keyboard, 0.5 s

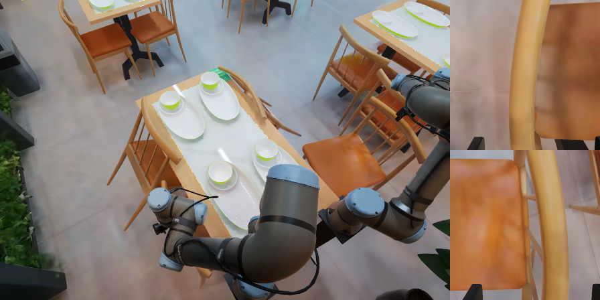R 983 1069 863, 0 100 0, 97 0 25, 88. L -220 1067 279, 0 100 0, 87 1 50, 88. Camera 1104, 0 85 53, 100 0 0

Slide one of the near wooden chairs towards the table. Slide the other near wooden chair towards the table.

R> f51 x32 L> f52 x32
